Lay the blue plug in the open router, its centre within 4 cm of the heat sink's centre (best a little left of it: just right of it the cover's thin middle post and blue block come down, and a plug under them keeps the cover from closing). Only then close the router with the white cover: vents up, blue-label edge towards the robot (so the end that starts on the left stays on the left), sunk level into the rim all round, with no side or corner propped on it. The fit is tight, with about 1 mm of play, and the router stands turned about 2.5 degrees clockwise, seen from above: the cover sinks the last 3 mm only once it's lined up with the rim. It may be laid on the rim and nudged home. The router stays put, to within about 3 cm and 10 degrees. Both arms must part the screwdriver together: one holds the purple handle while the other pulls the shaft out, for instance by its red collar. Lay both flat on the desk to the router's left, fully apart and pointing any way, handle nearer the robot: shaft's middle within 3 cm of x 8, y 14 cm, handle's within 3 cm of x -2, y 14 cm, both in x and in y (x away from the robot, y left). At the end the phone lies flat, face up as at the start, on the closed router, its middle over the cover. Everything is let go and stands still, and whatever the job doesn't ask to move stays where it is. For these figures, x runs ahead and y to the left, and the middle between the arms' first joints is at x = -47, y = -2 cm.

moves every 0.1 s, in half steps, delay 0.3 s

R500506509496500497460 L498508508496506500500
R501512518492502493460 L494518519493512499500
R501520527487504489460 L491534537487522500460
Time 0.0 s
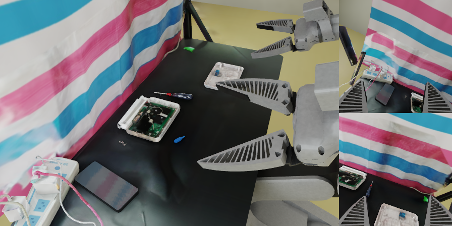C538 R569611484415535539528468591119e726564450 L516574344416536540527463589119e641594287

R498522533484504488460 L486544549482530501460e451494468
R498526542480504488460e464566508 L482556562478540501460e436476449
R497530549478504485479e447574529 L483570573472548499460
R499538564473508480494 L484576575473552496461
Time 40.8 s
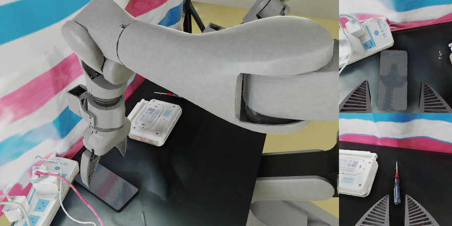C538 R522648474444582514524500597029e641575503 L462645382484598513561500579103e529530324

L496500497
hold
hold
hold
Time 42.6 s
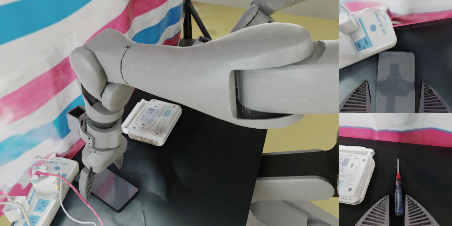C538 R515659475445583513524501597029e636579500 L458660383482598512561501580103e528534333

R499500503501500502490 L501498506502502499490
R499500503503500501490 L500498504502500499490
R500500500502498499492 L500498504500500500490
R500500500500498500492 L502500504500500500490
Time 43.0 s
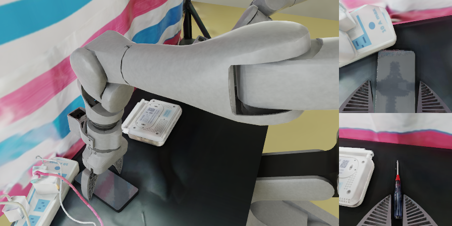C538 R514659476444582513524501597021e635579500 L458661383483598512561501579094e528534334

R501500502500500500495 L501500502500500500490
R502500504502500499505 L501500502500500500490
L501500502502500499495
L500500500500500500495
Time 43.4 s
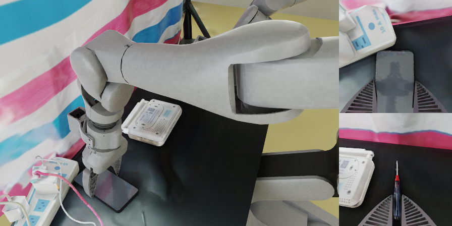C538 R514659476444582513524500597015e636579500 L458661383483598512561501579076e528534335

L500500500500500500495
L499500498500500500505
hold
hold
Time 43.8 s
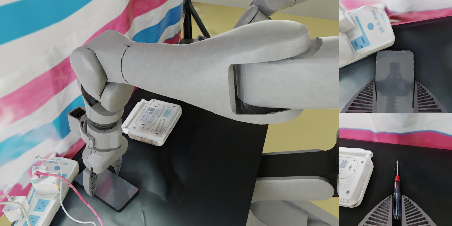C538 R514659476444582514524500597015e635579500 L458660383483598512561501579076e528534335

hold
R500496500 L502490499
R502492499 L502482499
R502486499 L504464500
R502482499 L506450499
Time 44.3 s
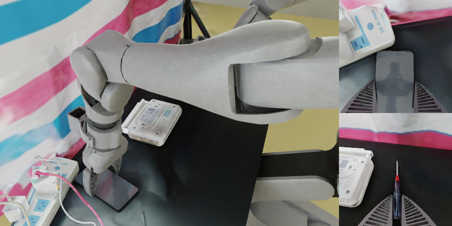C538 R514659476444582514524500597015e635578500 L458660383483598512561500579076e528534334

R503476501 L512444514500508500500
R504472500 L521444525500514500500
R507468496 L533458553500526500500
R512468493 L543470570500534500500e502466524
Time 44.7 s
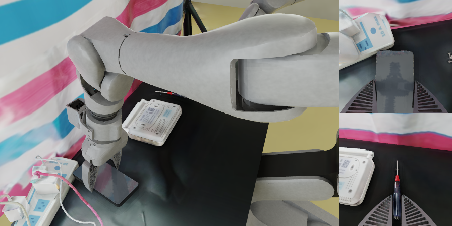C538 R515657476445582514524499597015e636578501 L459653384483598512562501579076e528531332

R516468491e510474515 L557486592500544500500e502470542
R518470490e510472515 L553484610501548502500
R515464490 L560490618503550501500
R520470487 L563496616502552499500
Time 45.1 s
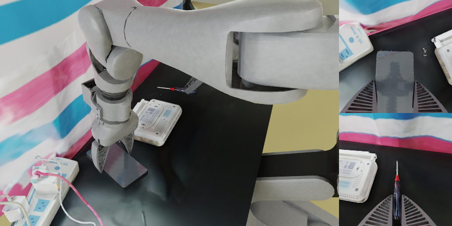C538 R518652474445582514523499597015e637575502 L467647394487598515576501565076e529525334

R526476481 L564496613500552500500
R528476480 L562494614501550502500
R517462489 L557498608501546502500
R505450493500504509500 L553504601500544500500
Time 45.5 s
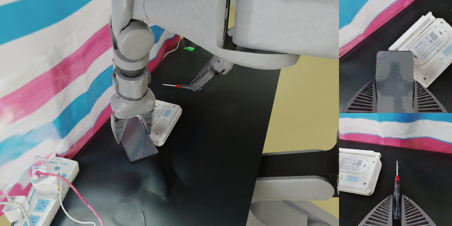C538 R523648471445583514523499597015e639571505 L478646415493598519594500535076e530522346

R504454491499504507500 L543512584500532500500
R501456493501502506500 L533518569503524501500
R495458496501502506500 L521524539500514500500
R493462495499502507500 L511524521
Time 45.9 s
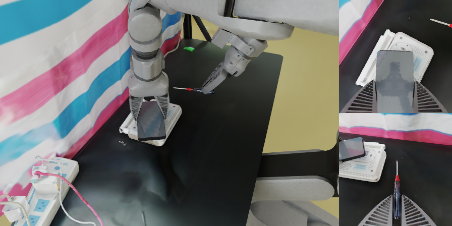C538 R531646466447584513523499597015e640560509 L488647435499598520600500504076e534522361

R494472494498502505500 L506518511
R503486496e493472504 L505512504
R497488499e493478504 L503506501500500500523
R485480497 L502504499500500500523
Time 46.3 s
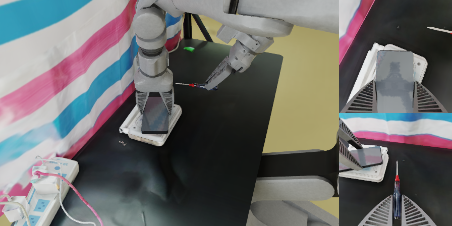C538 R533641464445582513523499597015e640552510 L492650443500598521600501496076e537525369

R493492495 L502504499500500500515
R495496496
R496496497
R497496499
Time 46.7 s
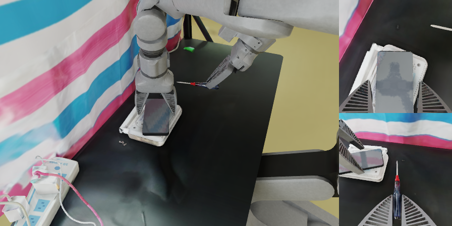C538 R533640464445582514523499597015e639549511 L492651443500598521600501496097e538526370

hold
hold
hold
hold
